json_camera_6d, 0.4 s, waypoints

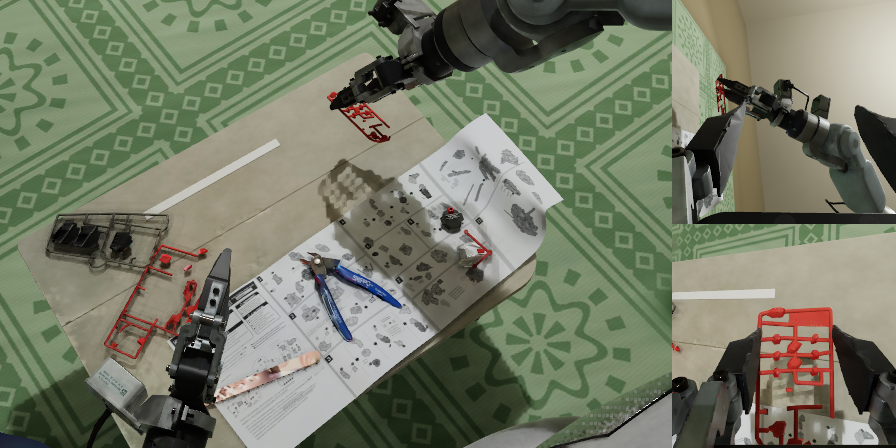R 17 -145 1032, -60 24 76, 70 -32 64, 45. L -99 42 787, 22 -89 40, 15 -38 -91, 69. Camera 950, 0 -45 -89
{"right": {"position": [0.017, -0.145, 1.032], "rotation": [-0.394, -0.919, -0.024, 0.697, -0.315, 0.644], "gripper": 0.045}, "left": {"position": [-0.099, 0.042, 0.787], "rotation": [-0.964, -0.260, -0.049, 0.148, -0.378, -0.914], "gripper": 0.069}}

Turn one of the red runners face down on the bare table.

{"right": {"position": [0.006, -0.146, 1.070], "rotation": [-0.454, -0.887, -0.090, 0.803, -0.450, 0.391], "gripper": 0.000}, "left": {"position": [-0.120, 0.047, 0.784], "rotation": [-0.969, -0.238, -0.059, 0.146, -0.369, -0.918], "gripper": 0.076}}
